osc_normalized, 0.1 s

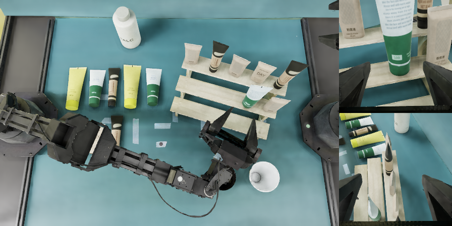R 90 -254 404, 33 80 -50, 92 -39 0, 62. L 1 -168 130, 88 -47 -6, -48 -88 -4, 56. Camera -173 -2 778, 27 3 -96, 2 -100 -3

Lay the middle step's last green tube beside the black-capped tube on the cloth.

[0.000, 0.000, 0.000, 0.000, 0.000, 0.000, -1.00, 0.015, -0.008, -0.009, 0.000, 0.000, 0.000, -0.81]
